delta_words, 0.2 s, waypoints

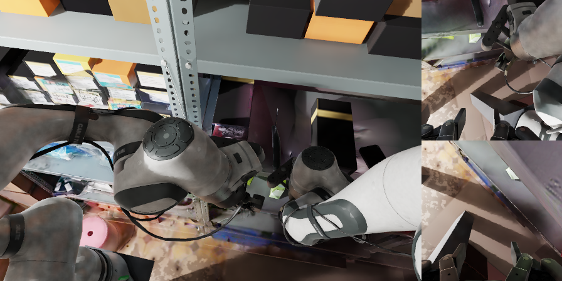R 280 881 266, 12 99 -2, 80 -8 60, 65. L 79 630 199, 40 92 3, 85 -35 -40, 41. Camera 1200, 0 86 51, 100 0 0

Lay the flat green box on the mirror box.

R left 33 down 13 away 6 tipaway 2 ccw 4 tipright 5 open 1 L left 44 up 26 away 9 tipaway 0 open 1
